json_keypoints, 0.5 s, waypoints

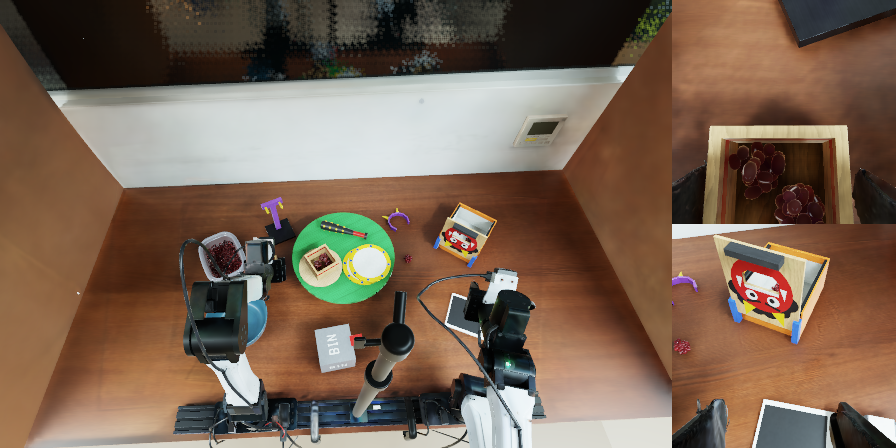R 230 -305 209, 83 -22 -52, -25 -97 1, 47. L 407 249 23, 61 4 -79, 5 -100 -1, 71. Camera -106 41 1012, 55 0 -83, -3 -100 -2
{"right": {"points": [130.4, -278.8, 270.7, 238.2, -272.4, 208.5, 221.5, -337.7, 209.3]}, "left": {"points": [333.6, 244.9, 117.9, 409.4, 203.7, 22.9, 404.9, 294.6, 23.4]}}

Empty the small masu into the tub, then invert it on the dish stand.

{"right": {"points": [130.6, -278.6, 271.0, 238.4, -271.2, 208.8, 221.8, -337.1, 209.4]}, "left": {"points": [335.5, 245.5, 119.5, 409.7, 223.6, 24.4, 407.8, 274.4, 24.7]}}
